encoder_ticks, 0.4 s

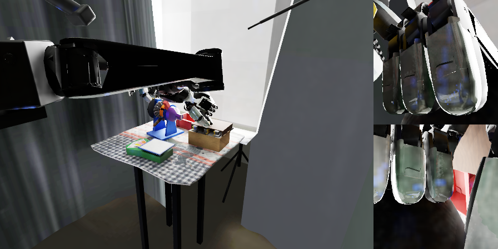R joints -13 -88 72 -73 -66 -18, 518 -153 93, 0 0 -100, -100 -6 0, 15, tips 52 92 64, 58 55 71, 21 78 1, 33 77 -15, 45 76 -30. L joints 7 -59 75 -11 14 56, 514 149 147, -13 -70 -70, 98 -20 1, 16, tips 30 -99 66, 31 -61 74, 12 -85 1, 27 -83 -11, 43 -81 -24. Camera -200 -564 416, 75 55 -37, 59 -81 0
1896,1048,2866,1214,1295,1845,15,52,92,64,58,55,71,21,78,1,33,77,-15,45,76,-30,2124,1378,2900,1924,2212,2689,16,30,-99,66,31,-61,74,12,-85,1,27,-83,-11,43,-81,-24

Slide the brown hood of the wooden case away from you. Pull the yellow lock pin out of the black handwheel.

1919,937,3137,1262,1439,1762,0,52,92,64,58,55,71,21,78,1,33,77,-15,45,76,-30,2136,1416,2935,1718,2230,2895,0,30,-99,66,31,-61,74,12,-85,1,27,-83,-11,43,-81,-24
